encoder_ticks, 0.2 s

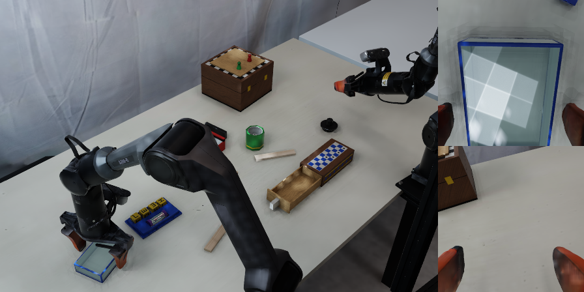R joints -30 94 -15 -31 -49 23, 322 -388 106, 89 -8 -45, -19 -96 -20, 71. L joints 25 122 -77 0 52 88, 367 413 26, 0 1 -100, -94 -34 0, 92. Camera -301 715 870, 56 -54 -63, -70 -72 0
1705,3119,1882,1700,1493,2307,71,2337,3433,1169,2045,2642,3046,92

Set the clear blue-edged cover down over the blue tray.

1705,3119,1882,1700,1493,2307,71,2336,3447,1165,2043,2643,3050,92
